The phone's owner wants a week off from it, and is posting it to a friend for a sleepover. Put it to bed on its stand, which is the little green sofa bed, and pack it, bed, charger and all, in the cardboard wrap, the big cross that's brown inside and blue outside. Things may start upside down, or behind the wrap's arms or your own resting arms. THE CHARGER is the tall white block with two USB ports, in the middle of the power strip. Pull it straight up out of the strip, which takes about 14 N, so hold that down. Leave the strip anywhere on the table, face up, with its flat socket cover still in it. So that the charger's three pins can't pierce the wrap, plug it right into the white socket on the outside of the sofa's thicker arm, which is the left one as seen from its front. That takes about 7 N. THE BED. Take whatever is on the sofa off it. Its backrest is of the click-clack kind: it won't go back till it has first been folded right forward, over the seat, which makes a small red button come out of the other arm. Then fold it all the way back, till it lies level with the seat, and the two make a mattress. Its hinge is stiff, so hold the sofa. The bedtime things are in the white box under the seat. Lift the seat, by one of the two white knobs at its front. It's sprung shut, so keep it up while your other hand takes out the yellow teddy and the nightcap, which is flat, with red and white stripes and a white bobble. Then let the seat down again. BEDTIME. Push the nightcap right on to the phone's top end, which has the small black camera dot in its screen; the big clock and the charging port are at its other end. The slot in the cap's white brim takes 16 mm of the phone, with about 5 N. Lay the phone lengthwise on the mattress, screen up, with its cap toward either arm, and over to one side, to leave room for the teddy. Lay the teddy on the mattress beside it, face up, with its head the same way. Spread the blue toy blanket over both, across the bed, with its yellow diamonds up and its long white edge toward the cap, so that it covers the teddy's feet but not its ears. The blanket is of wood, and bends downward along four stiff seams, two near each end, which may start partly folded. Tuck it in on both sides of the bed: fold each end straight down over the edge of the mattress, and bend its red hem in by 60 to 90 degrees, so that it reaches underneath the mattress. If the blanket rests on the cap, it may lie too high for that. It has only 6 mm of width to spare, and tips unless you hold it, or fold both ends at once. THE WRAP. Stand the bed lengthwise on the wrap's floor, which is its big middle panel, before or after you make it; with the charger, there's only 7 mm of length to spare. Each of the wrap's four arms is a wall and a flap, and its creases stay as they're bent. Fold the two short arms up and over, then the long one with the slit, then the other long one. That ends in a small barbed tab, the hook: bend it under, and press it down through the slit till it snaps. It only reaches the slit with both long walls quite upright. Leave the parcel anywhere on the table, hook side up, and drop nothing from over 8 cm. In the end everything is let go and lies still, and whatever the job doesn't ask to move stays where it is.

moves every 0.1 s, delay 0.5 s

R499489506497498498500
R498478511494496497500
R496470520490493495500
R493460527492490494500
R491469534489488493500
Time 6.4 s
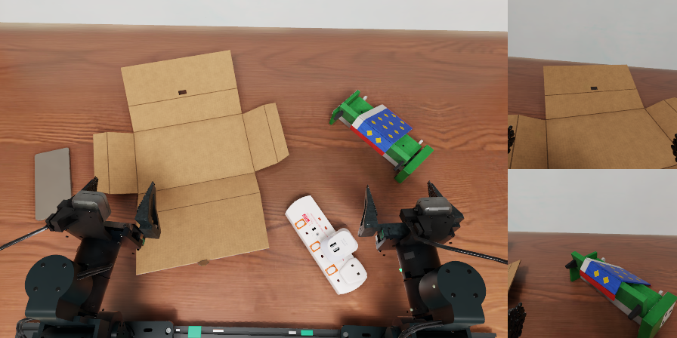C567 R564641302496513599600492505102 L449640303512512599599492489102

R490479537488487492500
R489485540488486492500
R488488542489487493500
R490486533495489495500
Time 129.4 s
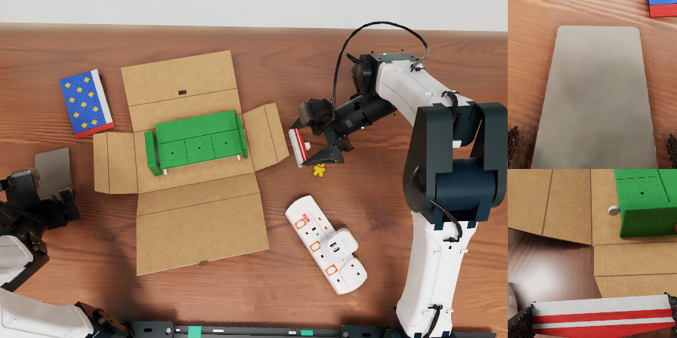C567 R526666334424562481477500597083 L393684315480561577597502524096

L498504504
L499502502
hold
hold
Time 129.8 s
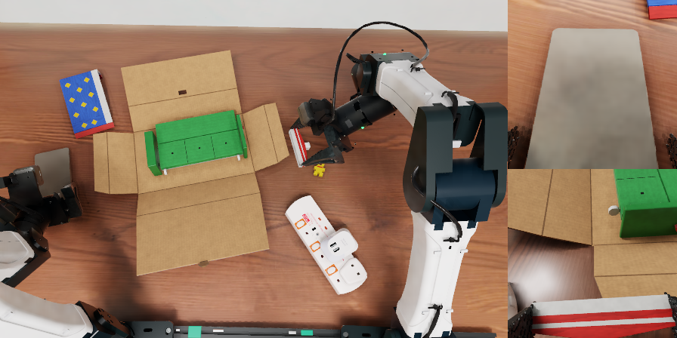C567 R526666334424562481477500597083 L392686317480560577597502523096

hold
hold
hold
hold
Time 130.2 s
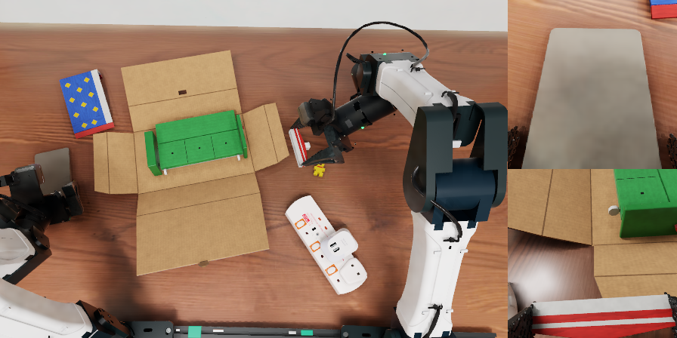C567 R526666334424562481477500597083 L392686318480561577597502523096

hold
hold
hold
L500500500500500499460
L500500500500500499460
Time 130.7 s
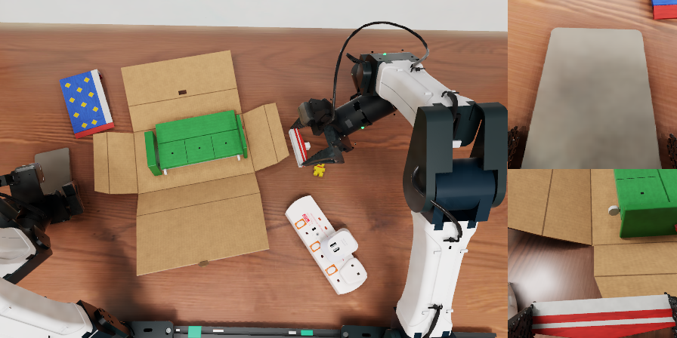C567 R526666334424562481477500597083 L392686318479561577597501525096

L500500499500500500460
L500501499500500500460
L500501499500500500460
hold
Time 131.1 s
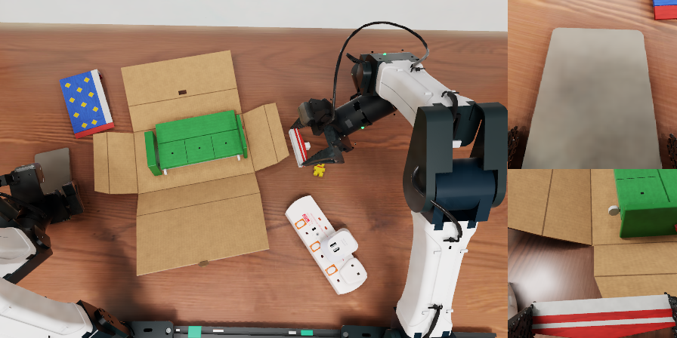C567 R526666334424562481477500597083 L392686318479561577597501525077

hold
hold
hold
R497499498 L501486499
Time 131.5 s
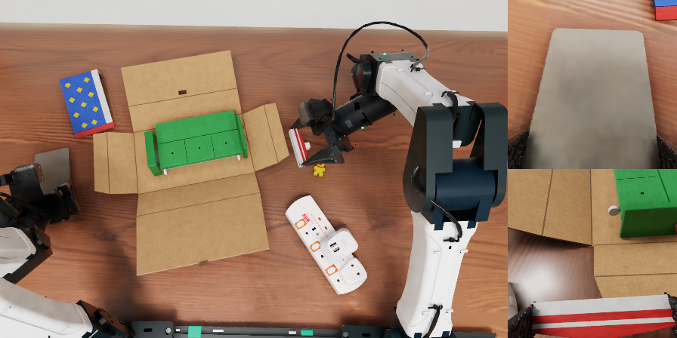C567 R526666334424562481477500597083 L392686318479561577597501525078

R495498496 L501471500500501501490
R494498495 L501464501
R492497493 L507457506504509505490
R491495492 L514452510506516506490
R491493491 L514455513507517506490
R490491492 L521454516508522507490
R490490493 L529456515507526506490
R490488494 L539456515508529506490
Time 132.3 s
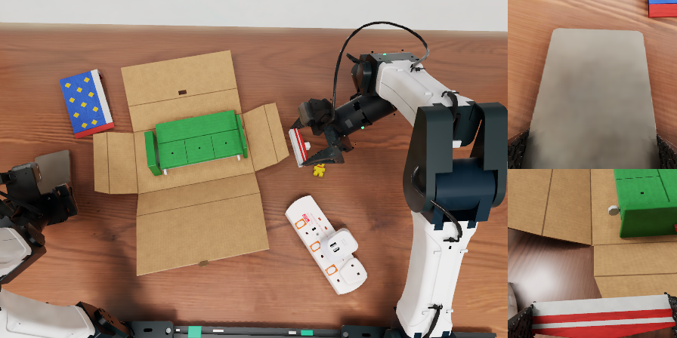C567 R526667334424562482477500597083 L394682315482566573597499526078

R490487493501500501490 L541455517510529506490
R491487494 L531461516510523506490
R491487494 L533464515510522505490
R490487494 L537465513508523504490
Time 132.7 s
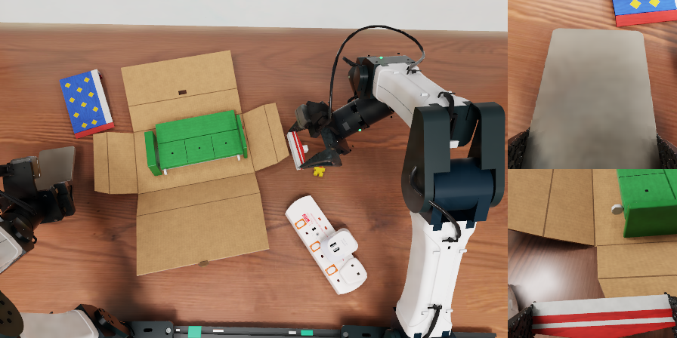C567 R525668333424562481477502597083 L401675315493568573599498511078

R490487494 L535467512508521503490
R490487494 L536465513510521504490
R490487494501500502490 L540466512509522503490
R490487494 L540468511509521502490
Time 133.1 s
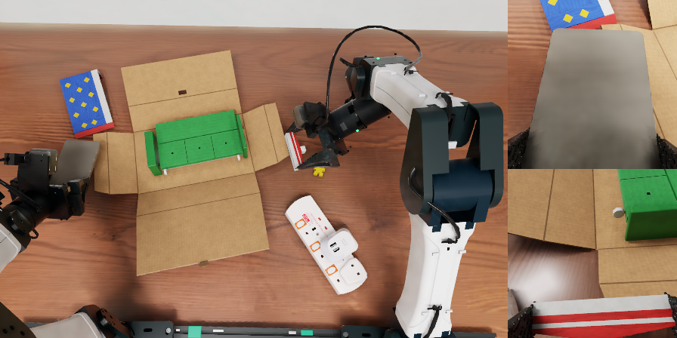C567 R524667332424562480477503597083 L411669316508568573599500489078

R490487493 L540468511509521501490
R490486493 L543469510508521501490
R490486494 L541470510508520501490
R490486494 L542473510508521500490
